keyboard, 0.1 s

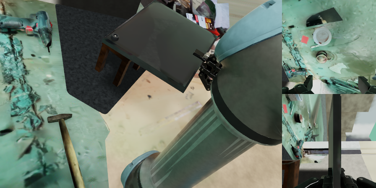R 297 384 505, -87 1 49, 0 -100 0, 15. L -436 286 270, -10 87 48, -97 3 -26, 88. Camera 708, 26 73 63, 94 -34 0

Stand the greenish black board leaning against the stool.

R> k1 l2 x15
